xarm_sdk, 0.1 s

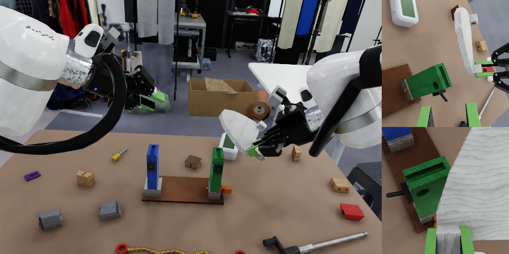R 494 -184 192, 34 65 -69, 91 -41 6, 22. L 476 83 327, 37 -77 -52, -28 -63 72, 33. Camera -115 16 593, 87 -3 -49, -1 -100 6
right.set_servo_cartesian([494.1, -184.3, 192.2, 174.7, -46.5, 69.8])
right.set_gripper_position(210)
left.set_servo_cartesian([475.9, 83.4, 327.1, 125.7, -27.0, 7.9])
left.set_gripper_position(318)

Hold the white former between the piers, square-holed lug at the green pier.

right.set_servo_cartesian([486.3, -168.0, 201.6, 175.0, -49.8, 68.8])
right.set_gripper_position(0)
left.set_servo_cartesian([475.7, 83.6, 326.9, 125.7, -27.0, 8.0])
left.set_gripper_position(317)
